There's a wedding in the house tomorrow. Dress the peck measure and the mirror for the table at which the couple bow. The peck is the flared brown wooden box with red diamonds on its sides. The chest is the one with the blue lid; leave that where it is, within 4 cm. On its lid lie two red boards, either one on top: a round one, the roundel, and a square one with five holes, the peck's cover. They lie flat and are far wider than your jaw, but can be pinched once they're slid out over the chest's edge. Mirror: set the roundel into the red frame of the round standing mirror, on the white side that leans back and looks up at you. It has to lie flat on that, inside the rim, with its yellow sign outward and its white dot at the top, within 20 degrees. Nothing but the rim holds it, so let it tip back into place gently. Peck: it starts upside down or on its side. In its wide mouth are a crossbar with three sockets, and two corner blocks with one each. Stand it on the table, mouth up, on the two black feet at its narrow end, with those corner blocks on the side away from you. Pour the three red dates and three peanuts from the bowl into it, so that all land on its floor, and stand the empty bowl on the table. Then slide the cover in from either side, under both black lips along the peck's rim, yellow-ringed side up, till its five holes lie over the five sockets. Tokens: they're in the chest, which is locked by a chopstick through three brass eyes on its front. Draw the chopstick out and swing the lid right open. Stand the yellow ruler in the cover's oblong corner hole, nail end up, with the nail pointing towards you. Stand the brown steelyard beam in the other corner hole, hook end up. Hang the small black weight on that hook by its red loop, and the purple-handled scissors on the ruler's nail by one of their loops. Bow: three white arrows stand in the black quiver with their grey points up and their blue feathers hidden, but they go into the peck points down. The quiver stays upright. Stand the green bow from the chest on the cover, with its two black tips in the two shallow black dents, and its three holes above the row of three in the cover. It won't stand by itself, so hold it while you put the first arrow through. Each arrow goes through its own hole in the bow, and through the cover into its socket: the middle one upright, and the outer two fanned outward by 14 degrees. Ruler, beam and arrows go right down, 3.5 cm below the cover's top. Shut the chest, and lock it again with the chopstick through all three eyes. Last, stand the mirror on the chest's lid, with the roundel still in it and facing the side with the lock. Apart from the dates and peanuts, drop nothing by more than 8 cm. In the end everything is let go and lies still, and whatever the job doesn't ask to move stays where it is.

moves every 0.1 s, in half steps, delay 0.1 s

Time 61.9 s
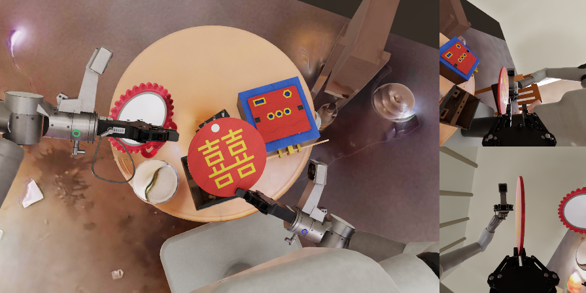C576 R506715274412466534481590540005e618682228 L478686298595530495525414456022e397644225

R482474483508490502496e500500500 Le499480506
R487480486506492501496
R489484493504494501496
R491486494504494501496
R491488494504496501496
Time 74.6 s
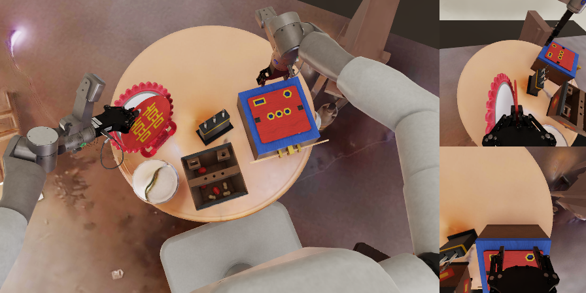C576 R538762357499600503596500527060e582663298 L446744330562561550573478435005e404659227

L498508501
L498508501499500498496
L498506501
hold
L500500502500500500514
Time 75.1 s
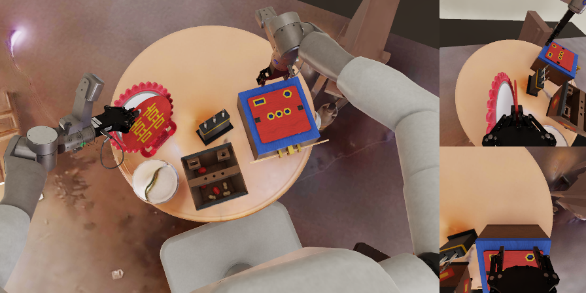C576 R538762357499600503596500527060e582663298 L446745330563560549573477435005e405660228

L498500501500500500507
L500500500500500500505
hold
hold
hold
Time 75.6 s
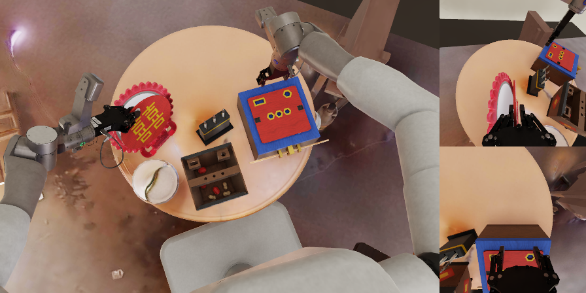C576 R538762357499600503596500527060e582663298 L446745331563560549573477435012e405660228

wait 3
L496500501505500505500
L494500500508500510500
L494502499509500513500
L496502499509500513500
L496500499510500511505
L496500499510500511505
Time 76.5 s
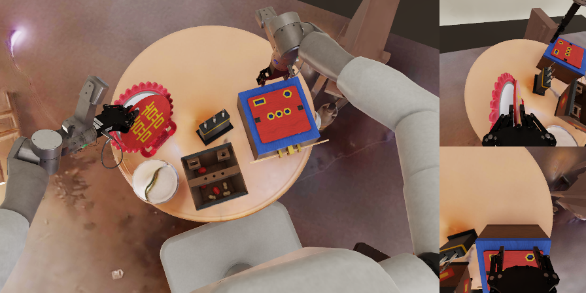C576 R538762357499600503596500527060e582663298 L445745332557562554575488435013e403659226

L494502499509500513506
L496502499509502513500
L496500501508502508500
L493496502506500508500
L491494502505500505500
